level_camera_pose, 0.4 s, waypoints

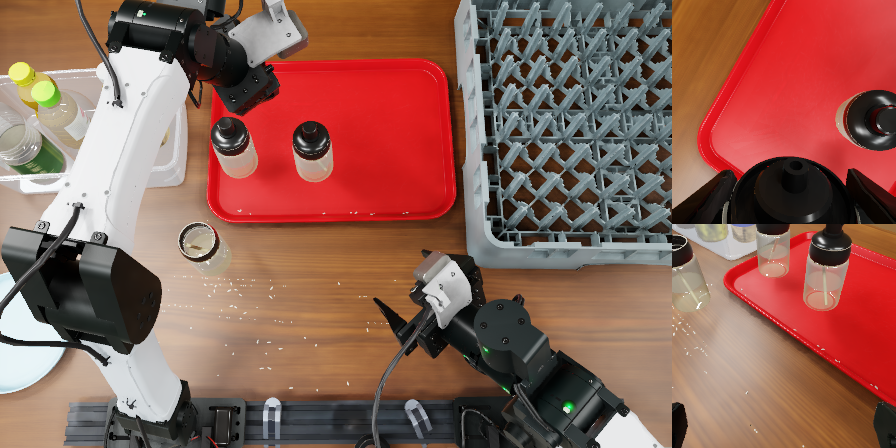R 80 739 161, -63 43 65, 72 0 70, 91. L -113 667 429, 30 88 37, 53 17 -83, 55. Camera 889, -2 95 31, 100 2 0
R520685290437543565572500570091 L472667357530588537553517417055

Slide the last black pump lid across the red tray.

R520685290437544565572500570091 L484675328548587506483516403014
